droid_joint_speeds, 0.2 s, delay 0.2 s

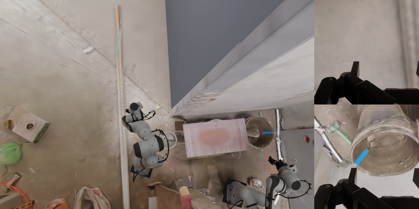R joints -4 -63 -6 -159 -3 127 -9, 351 -531 519, 51 -1 -86, -1 100 -2, 89. L joints 19 8 14 -146 -3 153 25, 374 729 173, -2 0 -100, -18 98 1, 89. Camera 94 665 2283, 20 -6 -98, 31 -94 12

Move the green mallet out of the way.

[0.00, 0.00, 0.00, 0.00, 0.00, 0.00, 0.00, 0.00, 0.32, 0.51, -0.08, 0.55, -0.21, -0.04, 0.05, 0.00]
